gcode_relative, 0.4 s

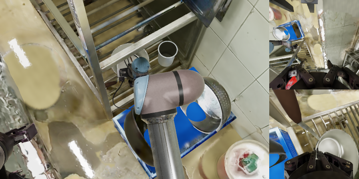R 740 -128 266, 26 12 -96, 95 -18 24, 4. L 381 284 984, 49 2 -87, -3 100 0, 87. Camera 142 26 1682, 34 -11 -93, -30 -95 0

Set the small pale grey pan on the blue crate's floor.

T1 G91 G1 X-86.5 Y-64.6 Z6.8 A-0.5 B0.6 C2.7 S0.1
